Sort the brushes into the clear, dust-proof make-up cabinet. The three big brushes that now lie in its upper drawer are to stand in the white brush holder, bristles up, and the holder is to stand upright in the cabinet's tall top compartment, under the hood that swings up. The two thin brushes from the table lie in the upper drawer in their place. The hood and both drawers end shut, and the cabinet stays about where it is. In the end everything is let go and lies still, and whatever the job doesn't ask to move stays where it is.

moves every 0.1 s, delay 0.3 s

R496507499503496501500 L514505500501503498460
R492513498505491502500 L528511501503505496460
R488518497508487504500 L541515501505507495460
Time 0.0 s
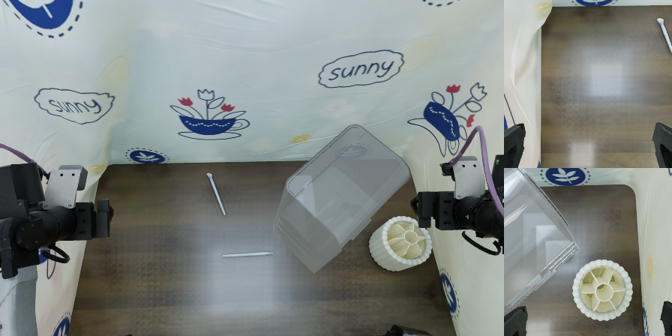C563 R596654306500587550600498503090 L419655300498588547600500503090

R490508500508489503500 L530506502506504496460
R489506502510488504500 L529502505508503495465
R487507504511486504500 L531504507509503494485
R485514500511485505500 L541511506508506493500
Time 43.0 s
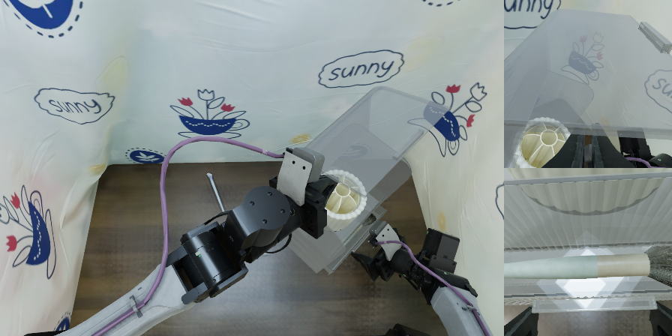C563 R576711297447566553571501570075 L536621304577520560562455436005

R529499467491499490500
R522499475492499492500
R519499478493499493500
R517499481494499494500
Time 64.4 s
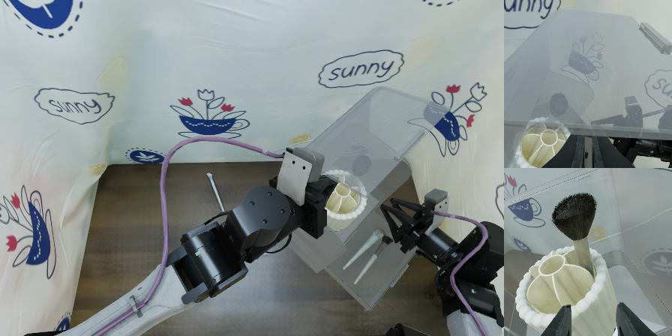C563 R577666309446526580583527548030 L536621304577520560562455436005

R512524477474516496500
R511523477474516496500
R509522478474516497500
R509521479474517497500
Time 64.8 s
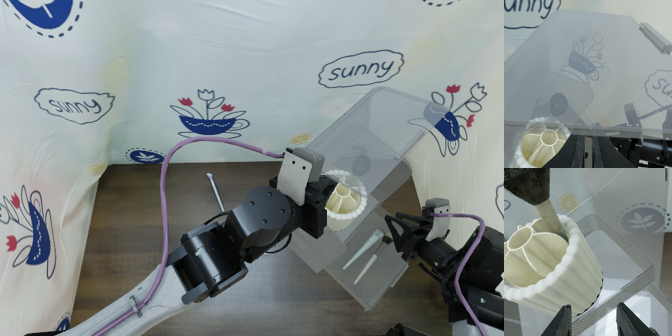C563 R581673304460547579591533526030 L536621304577520560562455436005

R510521481474518497500
R511521482474518497500
R511521483474518497500
R510519484475518497500
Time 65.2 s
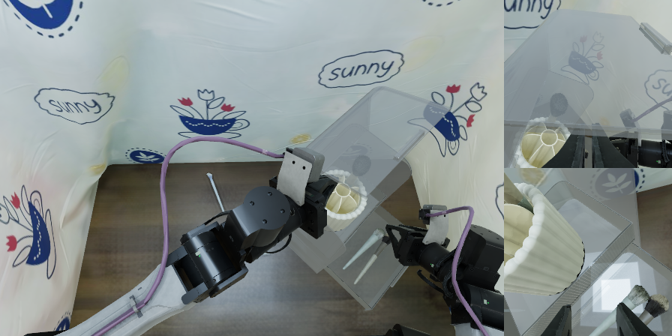C563 R584679299472565571594534505030 L536621304577520560562455436005

R509518486476518497500
R509518487476518497500
R508516489477518497500
R508515490477518497500
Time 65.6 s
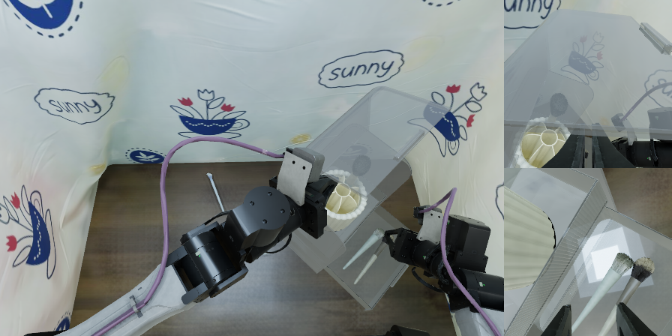C563 R585687297483581556593532482030 L536621304577520560562455436005

R506515490477518497500
R506514491477518497500
R505508491484513497500
R505506490485512497500
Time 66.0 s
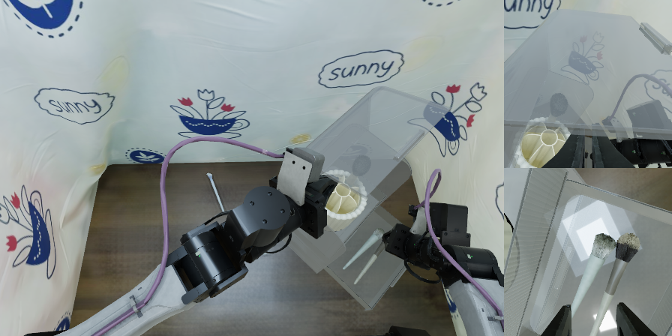C563 R587694296491592537589524461030 L536621304577520560562455436005

R504505490485510497500
R503506491484509498500
R502503491488506498500
R501501490489506497500
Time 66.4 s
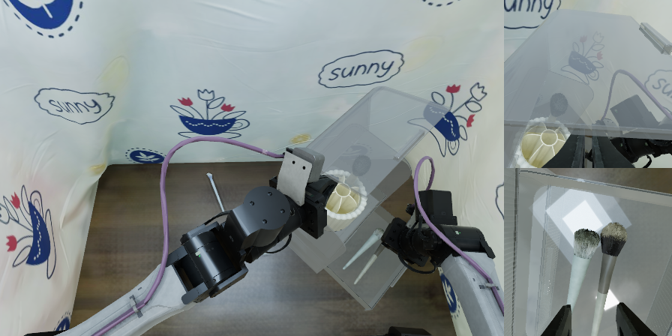C563 R588698296496597523582516445030 L536621304577520560562455436005

R501501490489506497500
R501503491487506497500
R502504490486506498500
R502501489488505498500
